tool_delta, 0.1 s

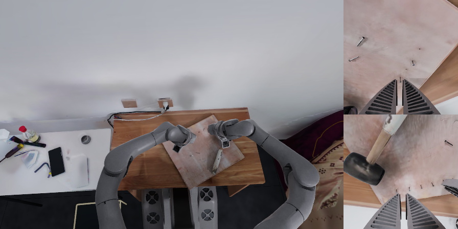R 221 1209 546, -13 90 42, -97 -1 -26, 11. L 99 1257 519, 22 90 36, -82 -3 57, 11. Camera 1302, -1 88 47, 100 1 0

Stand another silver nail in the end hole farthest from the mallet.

R500500500500500500501 L498498481503495483501
